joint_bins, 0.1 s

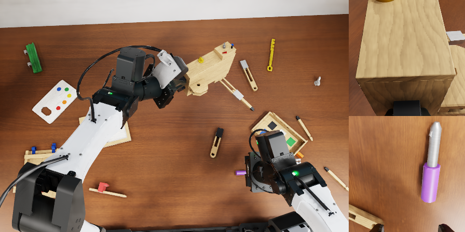R joints 15 54 30 -47 -5 105, 180 -186 72, 28 17 -95, -96 2 -28, 33. L joints -20 98 69 -10 34 25, 403 -2 195, 40 -75 -52, -88 -48 1, 14. Camera 27 32 896, 37 -2 -93, -5 -100 0

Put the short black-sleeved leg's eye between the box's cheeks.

130 135 141 119 129 115 108 128 128 128 128 128 128 0
